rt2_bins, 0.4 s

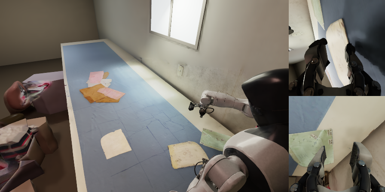R 572 -246 168, 17 -20 -96, 62 -74 26, 50. L 244 -17 35, 58 -68 -45, -29 35 -89, 33. Camera -166 680 1077, 76 -35 -55, -42 -91 0

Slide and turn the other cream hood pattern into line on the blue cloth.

0 128 128 128 128 128 128 149 125 123 126 128 128 126 184
